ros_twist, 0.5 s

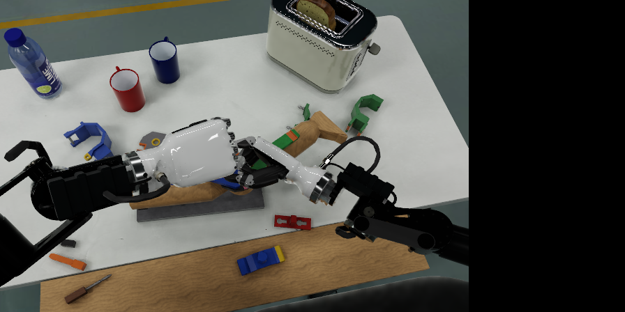R 394 -3 245, -8 95 31, 100 9 -3, 15, tips -58 128 174, -66 168 193, -64 126 142, -82 132 131, -102 138 120. L 385 8 300, 28 -22 -93, 0 -97 23, 22, tips 20 126 183, 21 185 193, 28 136 142, 50 141 136, 71 145 129. Camera 98 30 867, 46 -8 -89, -17 -99 0

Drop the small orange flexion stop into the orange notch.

right_twist: {linear: {x: 0.002, y: -0.001, z: -0.003}, angular: {x: 0.07, y: -0.20, z: -0.09}}
right_gripper: {position: 0.000}
right_thumb: {thumb_x: 0.000, thumb_y: 0.000, thumb_z: 0.000}
right_index: {index_x: 0.000, index_y: 0.000, index_z: 0.000}
right_middle: {middle_x: 0.000, middle_y: 0.000, middle_z: 0.000}
right_ring: {ring_x: 0.000, ring_y: 0.000, ring_z: 0.000}
right_little: {little_x: 0.000, little_y: 0.000, little_z: 0.000}
left_twist: {linear: {x: 0.003, y: -0.001, z: -0.001}, angular: {x: -0.01, y: 0.00, z: -0.03}}
left_gripper: {position: 0.029}
left_thumb: {thumb_x: 0.000, thumb_y: 0.000, thumb_z: 0.000}
left_index: {index_x: 0.000, index_y: 0.000, index_z: 0.000}
left_middle: {middle_x: 0.000, middle_y: 0.000, middle_z: 0.000}
left_ring: {ring_x: 0.000, ring_y: 0.000, ring_z: 0.000}
left_little: {little_x: 0.000, little_y: 0.000, little_z: 0.000}
